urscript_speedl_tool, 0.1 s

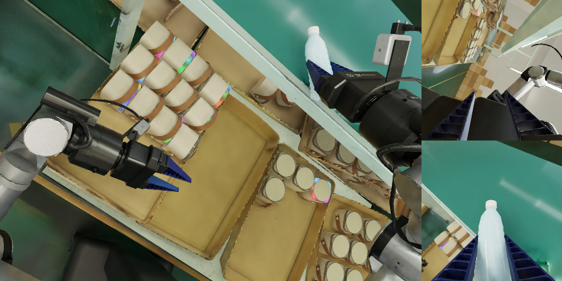R 396 431 219, -12 63 77, 99 0 15, 42. L 203 660 1, 94 17 -30, 28 -88 39, 49. Camera 1003, 38 92 14, 92 -38 0

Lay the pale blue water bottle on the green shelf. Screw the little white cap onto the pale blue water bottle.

speedl(in_tool([0.031, 0.015, 0.042, -0.07, 0.00, 0.09]), a=5) # right
rq_move(194) # right
speedl(in_tool([0.000, 0.000, 0.000, 0.00, 0.00, 0.00]), a=5) # left
rq_move(132) # left
